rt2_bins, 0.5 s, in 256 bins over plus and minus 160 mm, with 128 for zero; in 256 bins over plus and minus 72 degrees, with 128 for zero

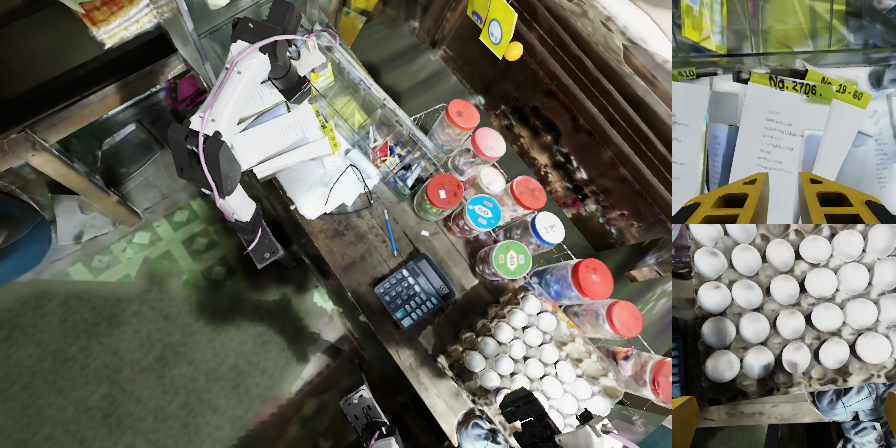R 278 -354 303, 47 -1 -88, 1 -100 2, 94. L 291 486 200, 29 2 -96, 10 -100 1, 15. Camera 96 18 955, 12 18 -98, 84 -54 0

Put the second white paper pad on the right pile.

0 128 128 128 128 128 128 0 131 201 61 128 130 126 255
